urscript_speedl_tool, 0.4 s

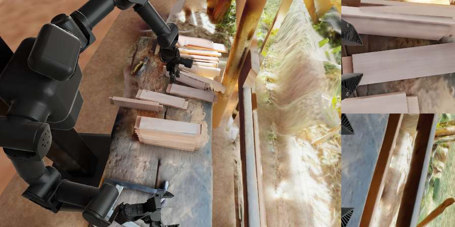R 35 996 131, 81 57 14, 19 -3 -98, 108. L 36 1059 912, 17 99 2, -37 8 -93, 48. Camera 1156, 0 85 53, 100 0 0

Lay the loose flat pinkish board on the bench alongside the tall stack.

speedl(in_tool([0.000, 0.000, 0.000, 0.00, 0.00, 0.00]), a=5) # right
rq_move(0) # right
speedl(in_tool([0.090, 0.012, -0.006, -0.08, 0.21, -0.20]), a=5) # left
rq_move(98) # left
